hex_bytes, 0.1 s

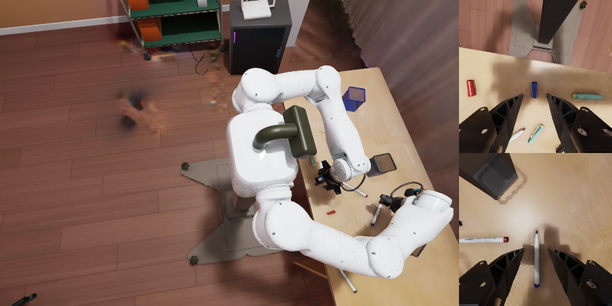R 686 1008 105, 9 99 15, 83 1 -55, 44. L 429 1009 219, -1 100 0, -30 0 95, 44. Camera 1060, 0 94 33, 100 0 0

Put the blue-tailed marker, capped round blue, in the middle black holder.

8008008008028087F97D68008008008008008007E3
